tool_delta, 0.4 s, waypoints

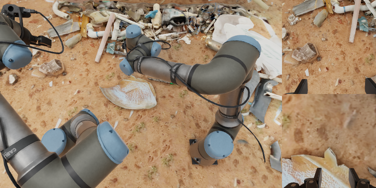R -28 870 641, 0 100 1, 93 0 37, 47. L -436 552 533, -1 87 50, 100 3 -1, 88. Camera 989, 2 88 47, 100 -2 0

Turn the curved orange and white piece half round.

R509490508500500500499
